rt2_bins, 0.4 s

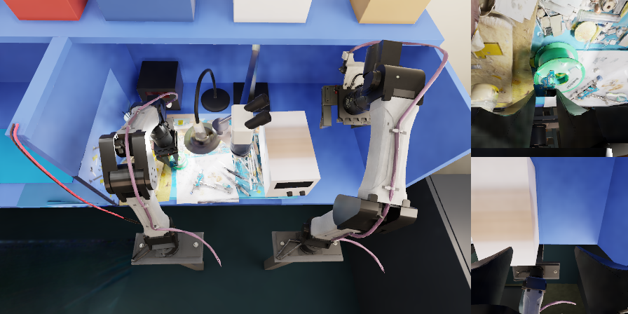R 278 -272 295, 46 1 -89, 1 -100 -1, 87. L 285 238 45, -3 -11 -99, 16 -98 11, 28. Camera -117 33 852, 46 -3 -89, -2 -100 2

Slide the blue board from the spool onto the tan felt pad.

0 128 128 128 128 128 128 0 127 158 128 129 122 77 195
